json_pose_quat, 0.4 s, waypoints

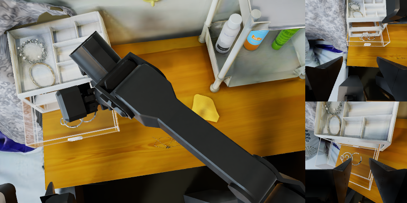R 357 71 178, 33 41 -85, 26 -91 -34, 34. L 173 198 252, 64 0 -77, 1 -100 1, 69. Camera 146 -14 754, 29 -5 -96, -19 -98 0
{"right": {"position": [0.357, 0.071, 0.178], "rotation": [0.195, -0.957, -0.096, -0.191], "gripper": 0.034}, "left": {"position": [0.173, 0.198, 0.252], "rotation": [0.003, 0.941, 0.005, 0.338], "gripper": 0.069}}

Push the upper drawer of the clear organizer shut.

{"right": {"position": [0.353, 0.056, 0.192], "rotation": [0.235, -0.945, -0.098, -0.208]}, "left": {"gripper": 0.070}}
